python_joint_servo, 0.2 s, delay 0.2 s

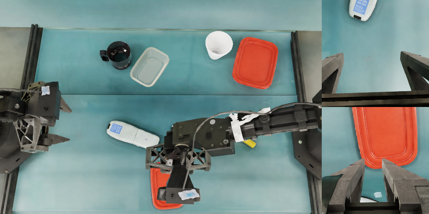R joints 5 22 5 15 63 -91, -85 -30 71, -24 1 -97, 1 100 1, 20. L joints 2 -44 56 0 50 0, 10 240 157, 2 -46 -89, -100 -4 0, 66. Camera -144 7 835, 29 1 -96, 2 -100 0
right.servo_j([0.090, 0.378, 0.081, 0.260, 1.091, -1.596])
right.gripper.move(0.020)
left.servo_j([0.031, -0.764, 0.985, 0.008, 0.869, -0.009])
left.gripper.move(0.066)

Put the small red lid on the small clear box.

right.servo_j([0.156, 0.401, 0.066, 0.251, 1.103, -1.576])
right.gripper.move(0.021)
left.gripper.move(0.067)
